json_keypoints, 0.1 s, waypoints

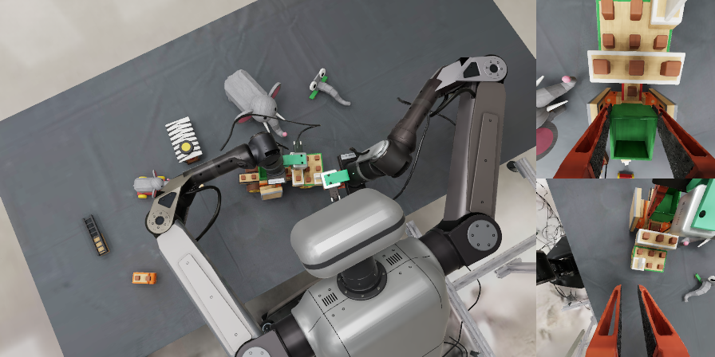R 246 -129 229, 16 29 -94, 96 -28 7, 21. L 371 -15 137, -7 -16 -98, -91 41 0, 52. Camera 151 139 1281, 18 -10 -98, -49 -87 0
{"right": {"points": [227.3, -164.6, 342.1, 226.6, -123.7, 227.4, 265.9, -135.2, 230.4]}, "left": {"points": [378.9, 4.3, 255.6, 338.0, -0.2, 137.4, 403.5, -29.5, 137.6]}}

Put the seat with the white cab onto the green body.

{"right": {"points": [227.8, -164.3, 341.6, 227.4, -123.4, 227.0, 266.5, -134.9, 230.0]}, "left": {"points": [379.2, 4.6, 256.0, 332.3, 2.5, 137.4, 410.9, -33.0, 138.3]}}
